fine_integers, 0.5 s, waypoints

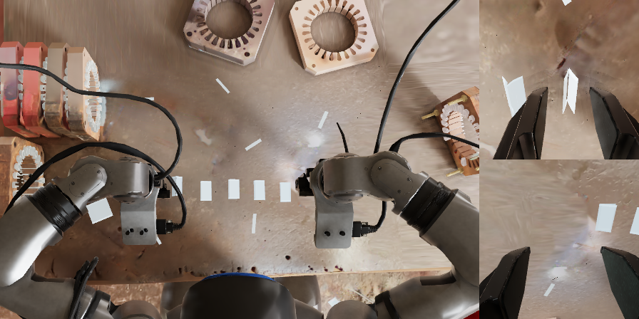R 208 -126 74, -1 -1 -100, -1 100 -1, 55. L 206 151 19, -2 1 -100, -1 100 1, 33. Camera 155 16 863, 12 -2 -99, 0 -100 2
20832,-12575,7394,136,-31303,201,5461,20628,15097,1925,113,-31176,-174,3310

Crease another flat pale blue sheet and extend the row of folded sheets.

20783,-12605,7324,195,-31279,170,5612,20906,13400,2581,72,-31333,-65,2328
